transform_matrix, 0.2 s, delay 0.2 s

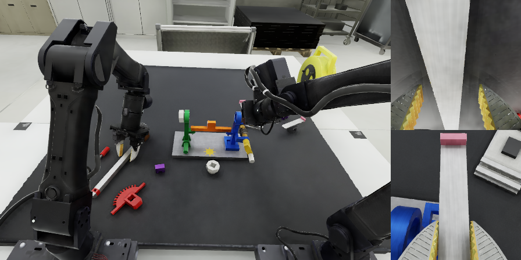R 363 -134 140, 70 10 -71, 15 -99 1, 20. L 290 250 19, -46 17 -87, -36 -93 1, 40. Camera -155 38 522, 76 -1 -65, 2 -100 4
right matrix: 0.702 0.149 0.696 0.363 0.110 -0.989 0.101 -0.134 0.703 0.006 -0.711 0.140; gripper: 0.020
left matrix: 0.816 -0.355 -0.456 0.290 -0.313 -0.935 0.168 0.250 -0.486 0.006 -0.874 0.019; gripper: 0.040

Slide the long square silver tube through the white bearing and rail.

right matrix: 0.702 0.149 0.696 0.363 0.109 -0.989 0.101 -0.134 0.704 0.005 -0.710 0.140; gripper: 0.000
left matrix: 0.815 -0.359 -0.455 0.290 -0.315 -0.933 0.172 0.253 -0.486 0.004 -0.874 0.020; gripper: 0.000
